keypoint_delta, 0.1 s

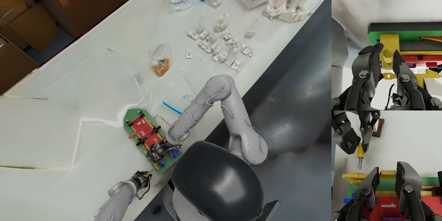R -92 1040 42, -68 49 -55, -63 -1 78, 24. L -108 1081 -48, 38 87 31, -63 0 77, 13. Camera 1186, 0 95 30, 100 0 0

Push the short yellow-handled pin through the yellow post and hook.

R500506500496500505504500495 L500500501508500489491500509
